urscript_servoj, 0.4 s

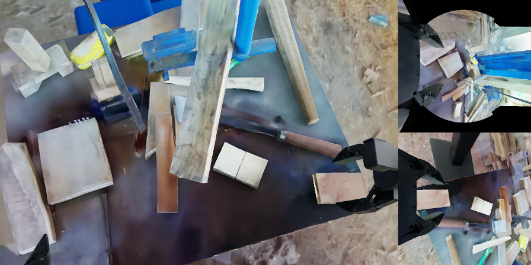R joints -92 -89 124 -122 -32 20 37, 314 -274 62, 6 46 -89, 99 -16 -1, 87. L joints 55 8 46 -160 23 48 -36, 266 332 188, 78 -23 -58, -28 -96 0, 108. Camera 166 35 817, 36 -3 -93, -10 -100 0
servoj([-1.6077, -1.5498, 2.1668, -2.1296, -0.5512, 0.3407, 0.6511]) # right
rq_move(50) # right
servoj([0.9567, 0.1448, 0.8065, -2.7906, 0.4023, 0.8457, -0.6231]) # left
rq_move(0) # left

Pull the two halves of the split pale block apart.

servoj([-1.5762, -1.2982, 2.1144, -2.2081, -0.9892, 0.5034, 0.1943]) # right
rq_move(48) # right
